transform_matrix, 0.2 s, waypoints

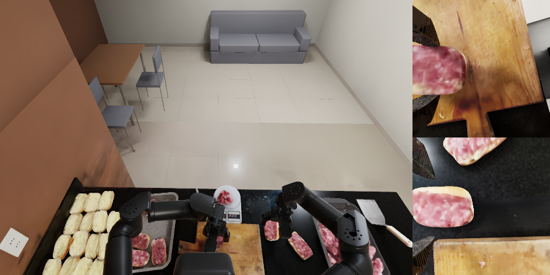R 425 -345 59, 0 0 -100, 8 100 0, 85. L 350 -47 80, 0 -1 -100, 25 97 -1, 67. Camera -43 -23 1188, 70 3 -71, 3 -100 -1
right matrix: -0.997 0.080 -0.002 0.425 0.080 0.997 0.002 -0.345 0.002 0.001 -1.000 0.059; gripper: 0.085
left matrix: -0.967 0.255 0.000 0.350 0.255 0.967 -0.006 -0.047 -0.001 -0.005 -1.000 0.080; gripper: 0.067

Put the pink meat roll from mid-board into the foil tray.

right matrix: -0.997 0.081 -0.002 0.425 0.081 0.997 0.001 -0.345 0.002 0.001 -1.000 0.059
left matrix: -0.969 0.246 0.007 0.359 0.246 0.969 -0.002 -0.042 -0.007 0.000 -1.000 0.080; gripper: 0.062
